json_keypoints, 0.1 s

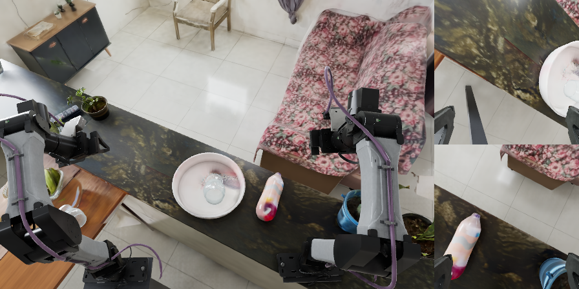R 278 -351 297, 44 0 -90, 0 -100 0, 90. L 293 357 269, 34 -31 -89, 10 -93 36, 90. Camera -136 -26 914, 57 0 -82, -2 -100 -2
{"right": {"points": [224.8, -351.3, 404.4, 277.5, -296.4, 296.6, 277.7, -406.0, 296.5]}, "left": {"points": [251.3, 394.2, 375.1, 298.1, 306.2, 288.6, 287.0, 407.7, 248.8]}}

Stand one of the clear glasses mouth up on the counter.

{"left": {"points": [260.3, 365.4, 365.3, 303.8, 268.1, 287.6, 280.7, 361.4, 235.0]}}
